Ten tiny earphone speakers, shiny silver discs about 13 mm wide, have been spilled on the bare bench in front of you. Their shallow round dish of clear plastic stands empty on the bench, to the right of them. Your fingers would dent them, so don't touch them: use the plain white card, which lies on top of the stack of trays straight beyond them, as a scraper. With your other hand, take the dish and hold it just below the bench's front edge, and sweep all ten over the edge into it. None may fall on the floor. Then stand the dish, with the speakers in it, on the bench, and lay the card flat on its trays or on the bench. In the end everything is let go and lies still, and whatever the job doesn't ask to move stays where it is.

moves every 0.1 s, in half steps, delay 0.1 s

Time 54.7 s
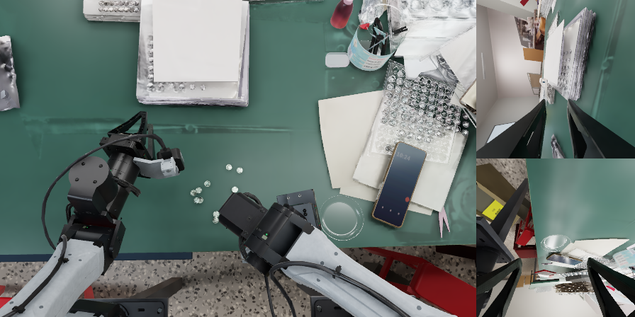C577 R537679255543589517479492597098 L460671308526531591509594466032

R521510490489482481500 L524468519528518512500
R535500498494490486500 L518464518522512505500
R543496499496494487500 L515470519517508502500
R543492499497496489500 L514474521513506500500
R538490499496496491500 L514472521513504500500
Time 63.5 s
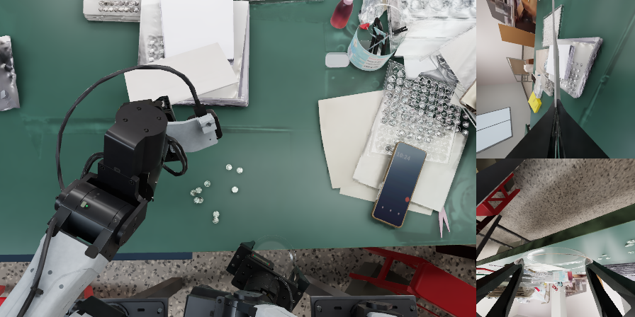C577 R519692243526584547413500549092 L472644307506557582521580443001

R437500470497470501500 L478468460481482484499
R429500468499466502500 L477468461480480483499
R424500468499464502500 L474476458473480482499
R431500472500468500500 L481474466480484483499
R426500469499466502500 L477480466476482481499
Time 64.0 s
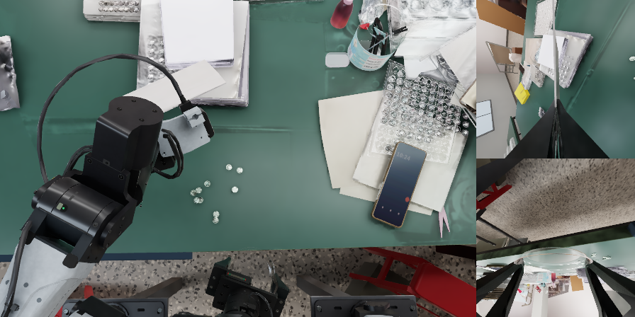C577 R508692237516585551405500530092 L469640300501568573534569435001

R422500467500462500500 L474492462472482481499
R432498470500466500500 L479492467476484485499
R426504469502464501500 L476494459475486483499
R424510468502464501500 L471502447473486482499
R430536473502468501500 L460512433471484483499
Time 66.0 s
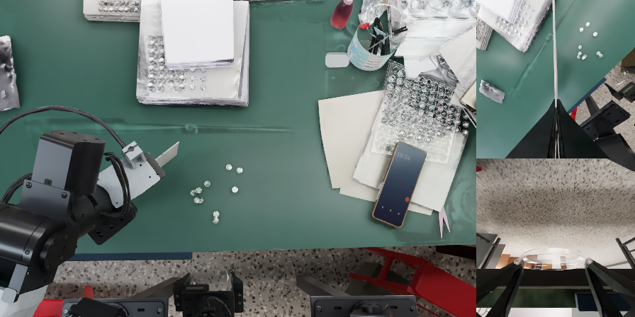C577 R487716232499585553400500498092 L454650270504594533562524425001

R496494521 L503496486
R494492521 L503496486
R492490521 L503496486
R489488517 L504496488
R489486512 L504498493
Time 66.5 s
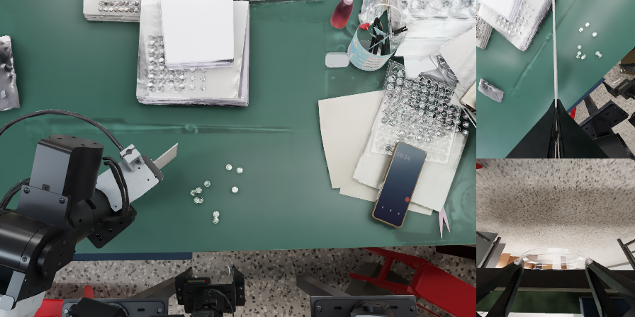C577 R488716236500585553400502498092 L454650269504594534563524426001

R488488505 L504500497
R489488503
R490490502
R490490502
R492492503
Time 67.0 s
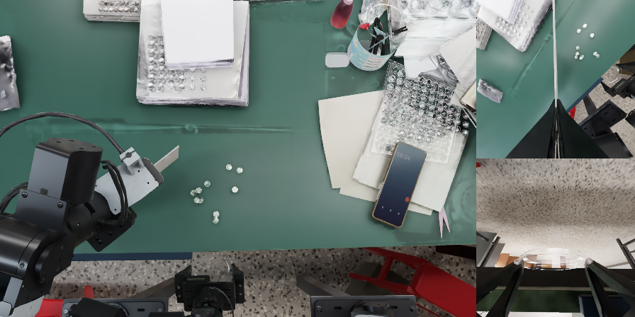C577 R488716237499585553400501497092 L455649268505594534562523425001

R494494504
R496498503
hold
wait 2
R502498505 L503516499502494501499
R505496512 L507530499506486501499
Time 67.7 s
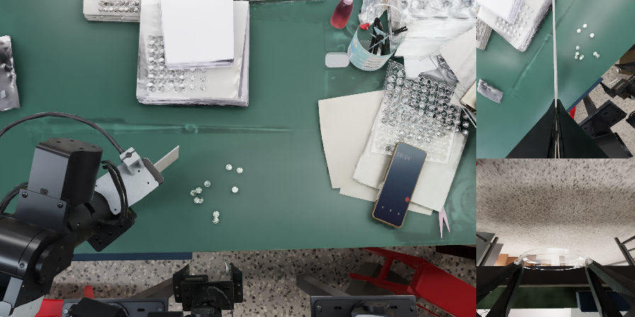C577 R487715237498585553400500497092 L455650268506594534563523425001

R508494515 L516534486506486501499
R509494518 L523522478509486500499
R506496510 L527510473512488499499
R503500504 L529510470509488500499
L524516465506488501499
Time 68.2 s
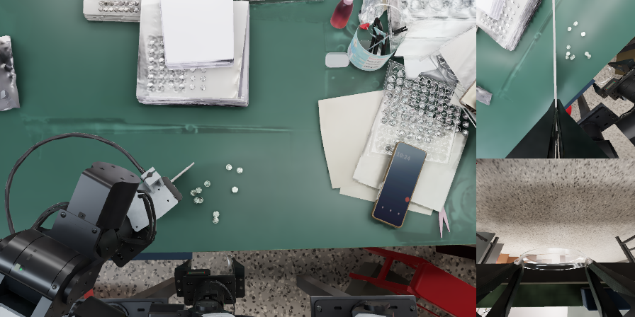C577 R488714240498585553400499497092 L461656262506594533563522426001

L522520462504488502499
L520516447503494504499
L519510436501502507499
L506504454501500507499
L502502456501508507499
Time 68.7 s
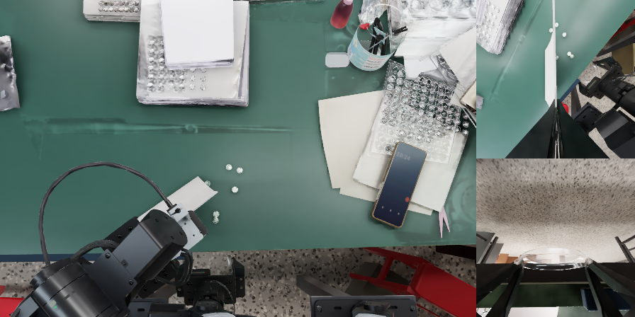C577 R488714240498585553400499497092 L470659250508594532559522422001

L503504454501518507499
L502504447499532506499
L491504451497538505499
L480504460497536505499
L477506461497540505499
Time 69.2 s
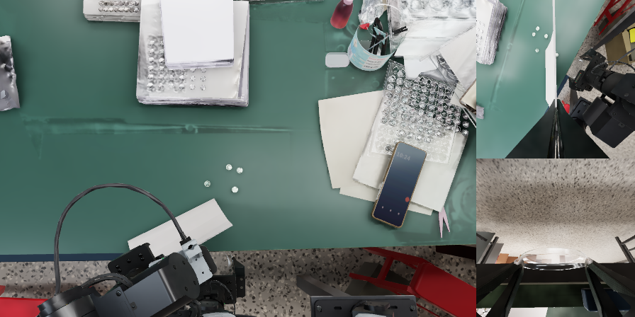C577 R488714240498585553400500497092 L472659242513594531545522414001

L477508461496544507499
L476508463498546508499
L475506465498546508499
L473506466497548505499
L472506468497548505499
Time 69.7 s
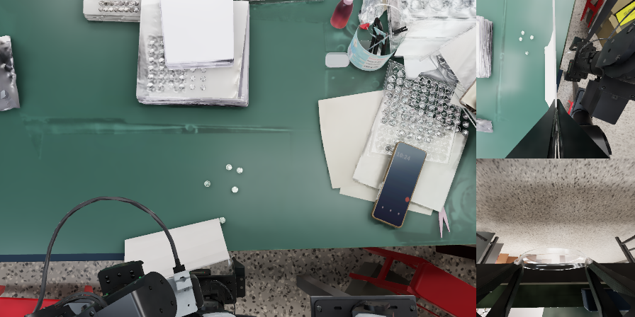C577 R488714240498585553400500497092 L468659235520594527520523405001

L472506468497548505499
L464508475497528505499
L457508483497510505499
L461506476500498504499
L468504466502496505499
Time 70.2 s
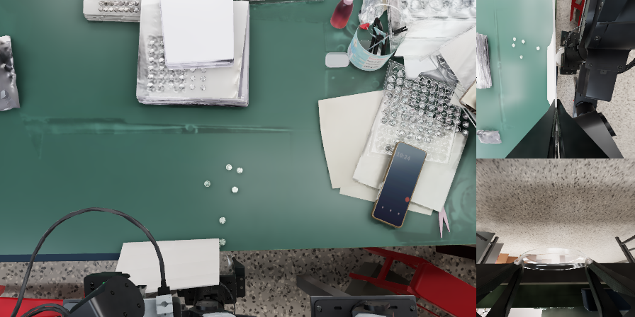C577 R488714240498585553400500497092 L464659231525594524508523403001

L483506453502510505499
L492504458504514505499
L494488495501506503499
R502500505 L496474516494504499499
R503500511 L501456537489504499499
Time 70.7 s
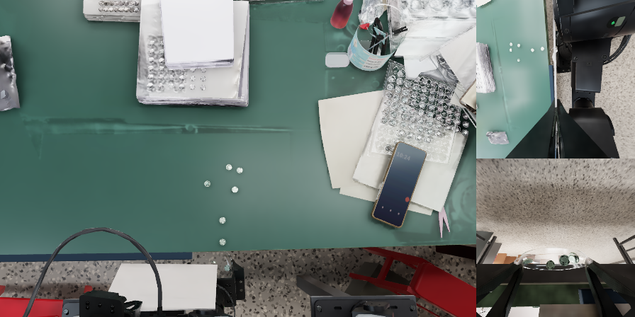C577 R488714239497585553400500496092 L462659226525594525501526403001

L510440550497520496499
R497500496 L518450540501530498499
R503500495 L520462548504532497499
R509500496 L525468557505530496499
R513500497 L522468567507520495499
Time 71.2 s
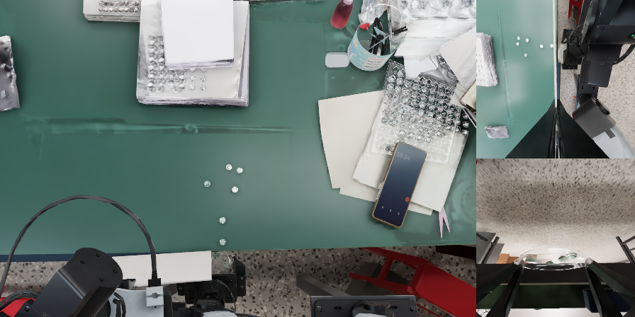C577 R489714240499585553400500498092 L461651236522595521504521402001

R512498499 L529474580510518494499
R507496499 L532480583513518493499
R507496499 L531482588513514491499
R505496498 L531482597513510491499
R501496498 L532482600513508491499
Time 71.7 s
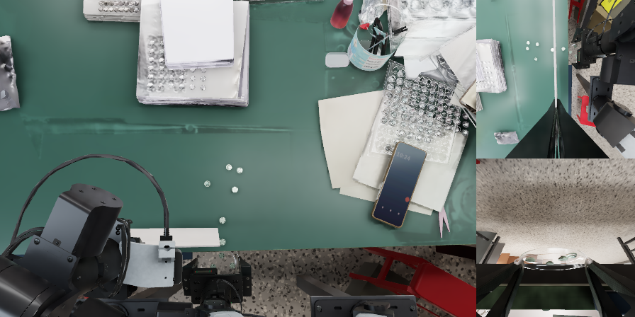C577 R492714240499585553400501497092 L465650250523596518499519402001

R496496498 L532480600513506491499
R496498498 L531480599515506492499
R497498496 L530480600513506493499
R497498496 L528482600513504493499
L527482601513504493499
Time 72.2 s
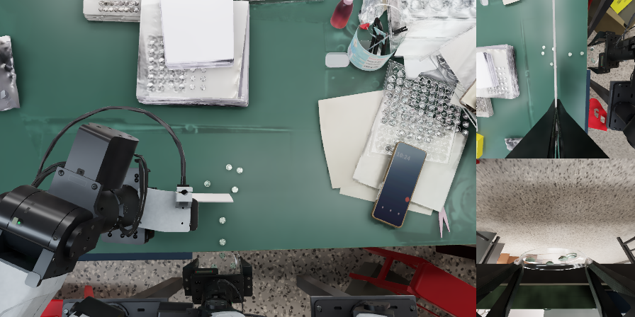C577 R492714240499585553400500497092 L471650270524595520498521402001

L526484599513504493499
L526482599513504493499
L525484600510504494499
L525484600510504494499
L524486598510502494499
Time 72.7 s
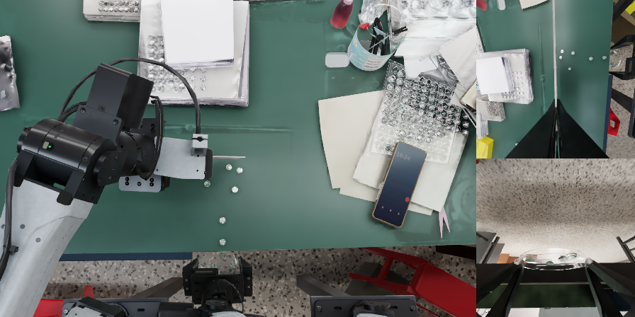C577 R492714240498585553400500497092 L476650288525594522497523403001

L522488590509502496499
L519488577507502495499
L516488566506502496499
L512488556505502496499
L506490537505502496499
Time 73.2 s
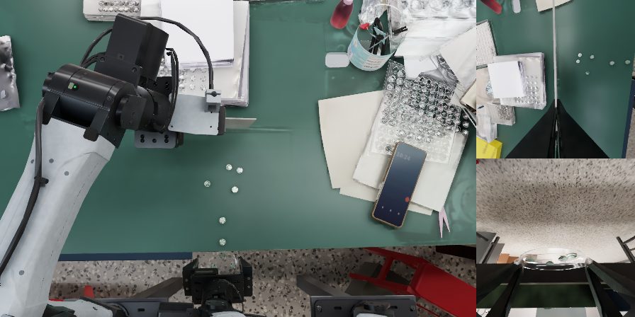C577 R492714240498585553400500497092 L480650303526593524498526403001

L502492510501502498499
L500494491
L501494485497502501499
L501496480
L500496478
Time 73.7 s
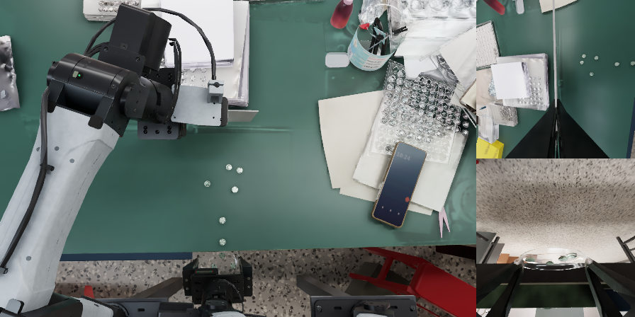C577 R492714240498585553400500497092 L480650303526594523497525403001

L502496474497502501499
L499490475
L498486481
L497486485
L497486489
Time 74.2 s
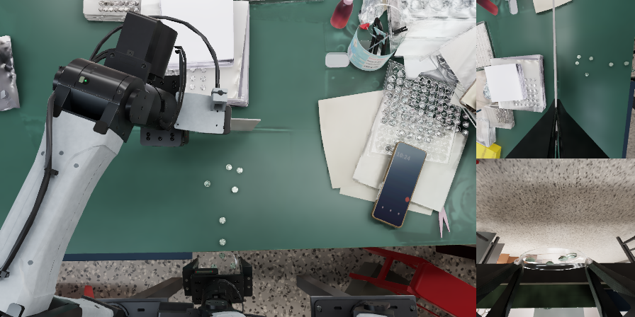C577 R492714240498585553400500497092 L481651301526594521496523403001

L496488491
L496488491
L495488493
L496488494
L497494496
hold
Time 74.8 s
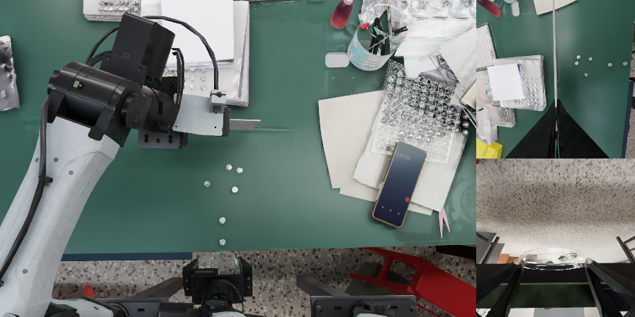C577 R492714240498585553400500497092 L481650300526594522496524403001

hold
hold
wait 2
R497498501 L472502488500488500499
R495498502 L446502475502478501499
R493498501 L428498461504474500499
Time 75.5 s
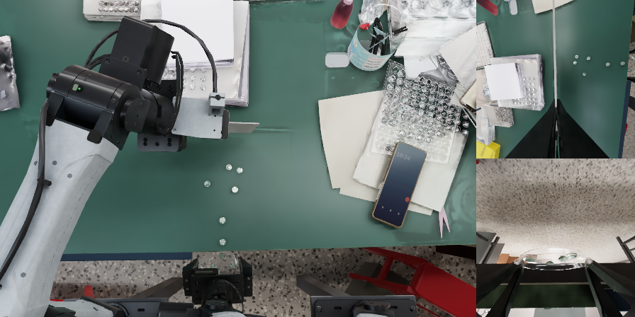C577 R492714240498585553400500497092 L479651296525595520499521402001

R495498502 L419488465510470498499
R495498502 L444488483512480499499
R495498502 L463506485507484499499
R495498502 L475524483504488500499
R495498502 L484534469500490500499
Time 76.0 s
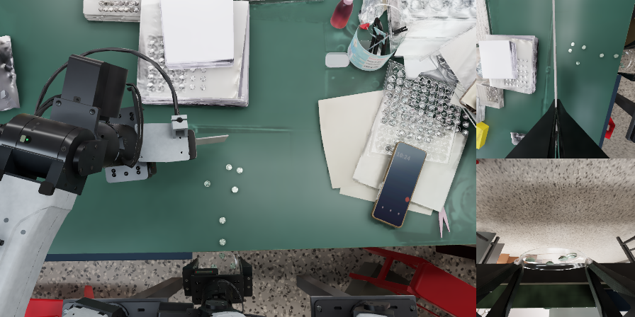C577 R492714240498585553400500497092 L468651288522594526511524404001

R496500500 L491526464503492499499
L502514465507494499499
L507512463507496499499
R504502500 L509516455
R504502500 L507520452502496501499
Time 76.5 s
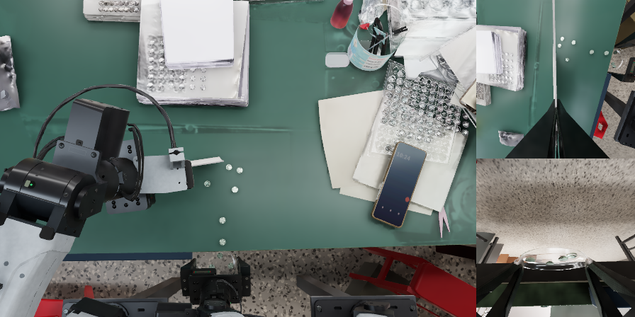C577 R491713240497585553400499497092 L466656277521594526515523404001

L503520441497496501499
L501516433494496504499
L498512443492496503499
L500510435491498504499
L500510426493502505499
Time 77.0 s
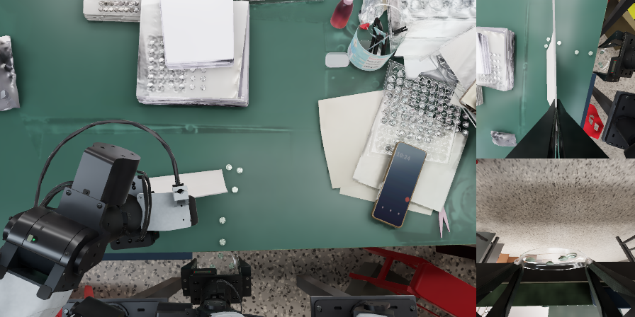C577 R491713240498585553400499497092 L468659265522594526515523404001

L499510441493502505499
L492506436494502504499
L488508431493502505499
L486510417495506506499
L483510410494506508499
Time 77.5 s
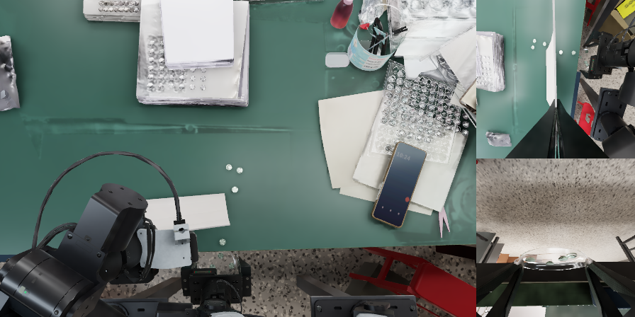C577 R491713240498585553400499497092 L468659252523594525510523403001

L480510416494504508499
L478510419494502508499
L476508432495496506499
L475506443496490507499
L481506450497488505499
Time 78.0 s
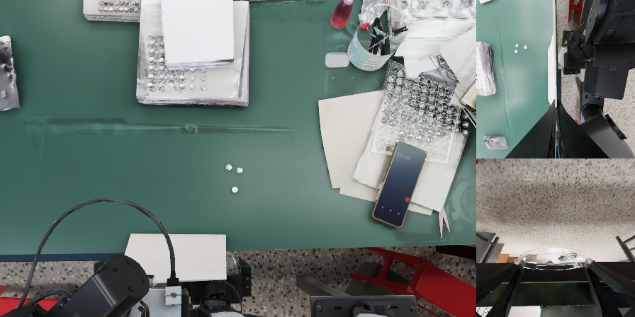C577 R491713240498585553400499497092 L467659234526594523501524403001

L486506452499488506499
L491506457500496504499
L497504462500502504499
L500490491497502501499
R501502507 L505474516494504499499
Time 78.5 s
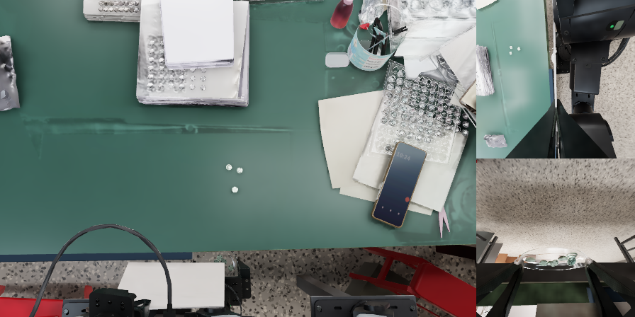C577 R491713239497585553400499495092 L466659226526593525499527404001

R503502508 L507458539491506500499
L515440555496514498499
R496498498 L520448544498524499499
R505498498 L524460550501528498499
R516498499 L524466559504526497499
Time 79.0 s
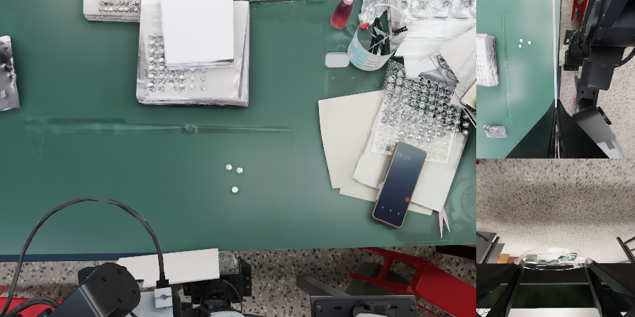C577 R491714240499585553400500497092 L465652235523594524506523403001

R522498500 L523468565505520496499
R526496502 L530474578507520495499
R521490504501500507500 L533480584508520493499
R515486505500500509500 L533484593508516493499
R507488504500500509500 L534484600509514491499
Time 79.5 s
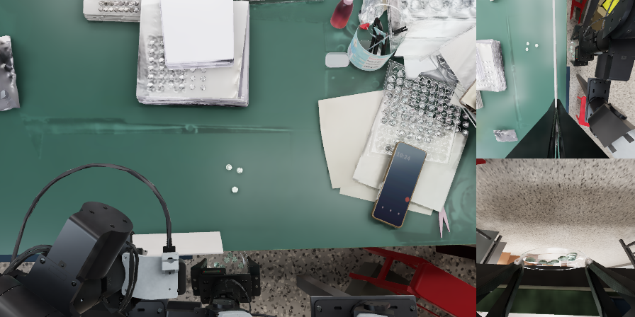C577 R497715240501585553400503497092 L466650247522595521501521402001

R499490502501500507500 L535484603512512490499
R496490500501500507500 L535482603512512490499
R496490500501500507500 L534482605512510490499
R496490500501500507500 L532482608512510490499
R497490501501500507500 L530486605511508492499
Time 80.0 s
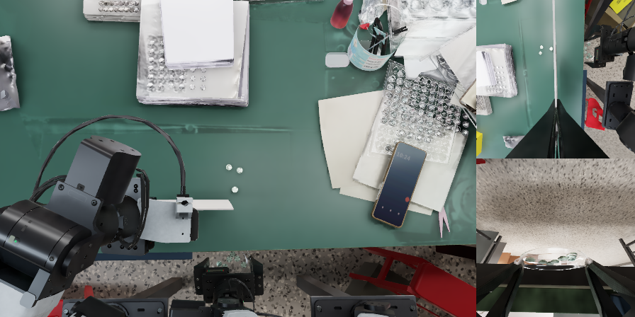C577 R498715241500585553400502497092 L470650265523595520499521402001

R497492501 L530486605511508492499
R497494501 L530486605511506492499
L527488606510506494499
L527490606508506493499
L524490607508506493499
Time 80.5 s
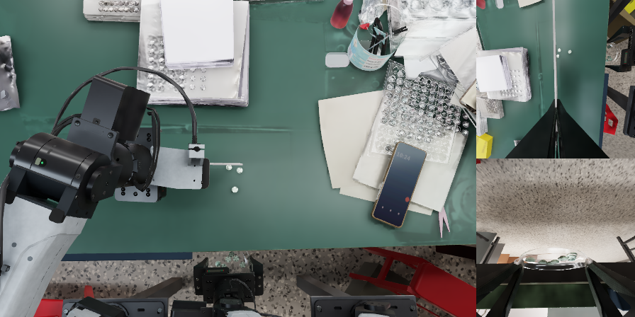C577 R497714241498585553400499497092 L474650283524594522498523403001

L523492604508506493499
L523494595507504495499
L523494583505504494499
L519496573505504494499
L516498562503504495499
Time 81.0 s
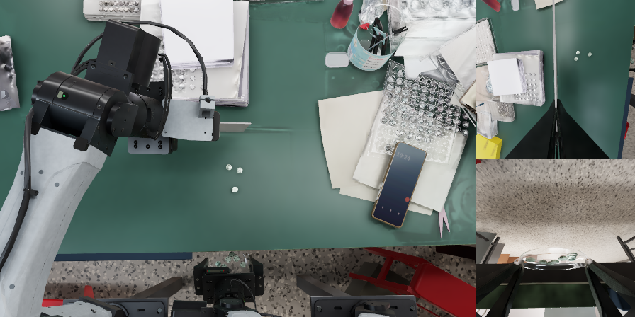C577 R497714241497585553400499497092 L477649299525594524498526403001

L510498541502504496499
L510500516
L508502497496504498499
L507504490496504498499
L507504486494504499499
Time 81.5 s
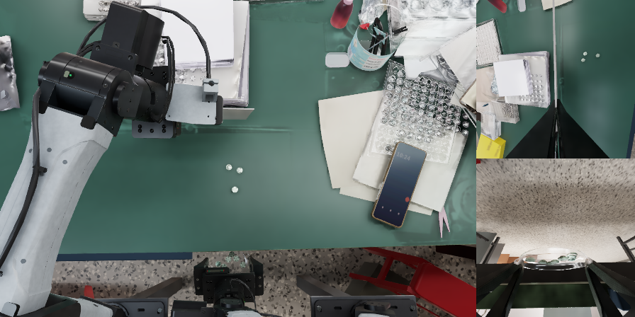C577 R497714241497585553400499497092 L478649304525593525498526404001

L506504483494504499499
L508502479496504500499
L509502478
L508498484
L505494491
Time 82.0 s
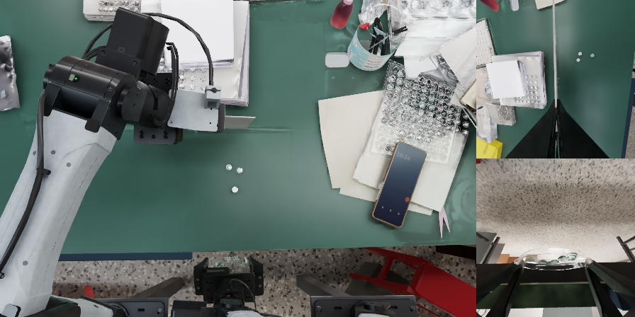C577 R497714241497585553400499497092 L479650300525595521496523403001

L503494499
L503496499
L503496499
L503496499
hold
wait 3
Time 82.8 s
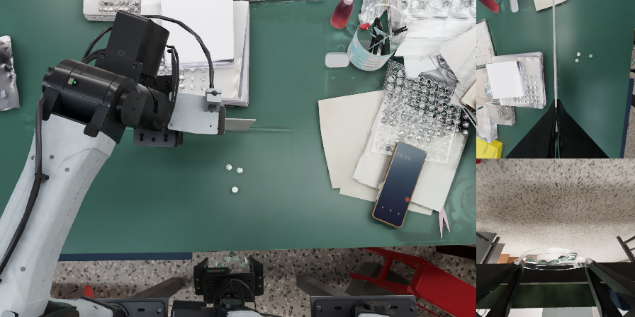C577 R497714241497585553400499497092 L479650300525594522496524403001

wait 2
R504500502 L507514499502498496499
R507500504 L510528498505498494499
R505500503 L507532481505498496499
L505526473506498496499
L503514468508498497499
L500510464508498497499
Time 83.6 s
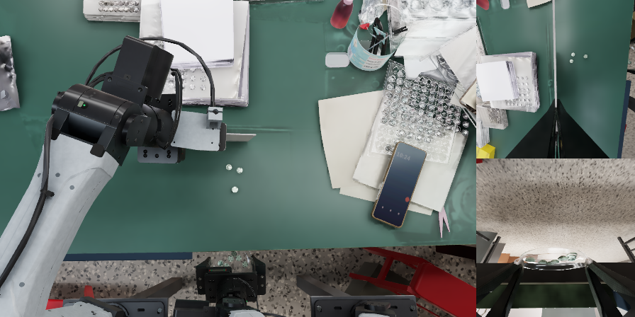C577 R499714241498585553400500497092 L479656294526594521497523403001

L498514461506496501499
L494518459
L494518450501494503499
L491514444501494503499
L489510434497494505499
